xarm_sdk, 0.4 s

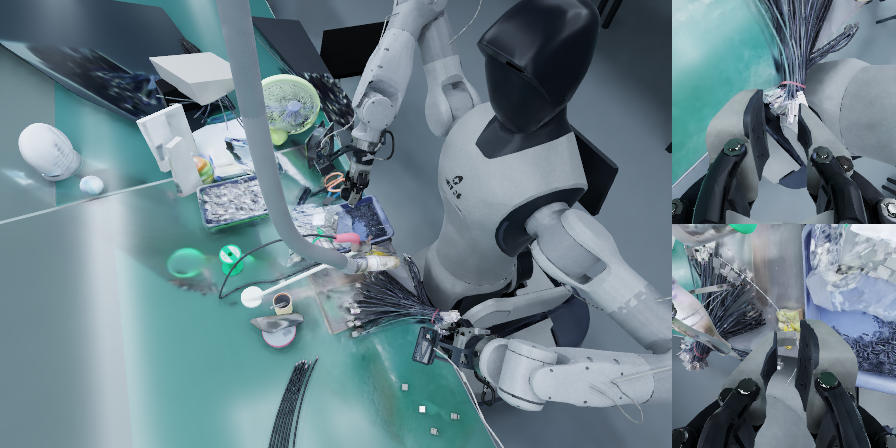R 325 -143 173, 38 39 -84, -8 -89 -45, 12. L 274 268 178, 15 -68 -72, -50 -68 54, 19. Camera 621 552 1121, -20 -55 -81, -94 34 0
right.set_servo_cartesian([324.8, -142.8, 172.9, -151.8, -18.0, -14.3])
right.set_gripper_position(78)
left.set_servo_cartesian([273.7, 268.2, 178.4, 143.2, -26.2, -18.3])
left.set_gripper_position(130)

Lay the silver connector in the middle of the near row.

right.set_servo_cartesian([306.6, -110.0, 223.1, -129.8, -19.5, -8.4])
right.set_gripper_position(0)
left.set_servo_cartesian([277.0, 197.3, 238.8, 124.3, -28.6, -11.8])
left.set_gripper_position(129)
